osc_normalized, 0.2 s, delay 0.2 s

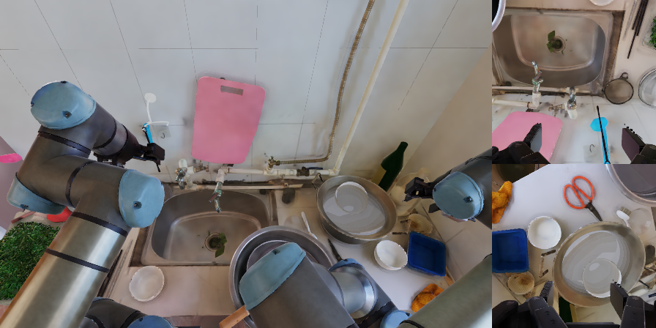R 313 -429 386, 33 0 -94, 43 89 16, 65. L 376 344 501, 49 -1 -87, 0 100 -1, 88. Camera -108 74 982, 70 -1 -72, -1 -100 0

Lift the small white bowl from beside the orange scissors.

[-0.109, -0.146, -0.211, 0.131, 0.092, -0.281, 0.16, 0.000, 0.000, 0.000, 0.000, 0.000, 0.000, -1.00]
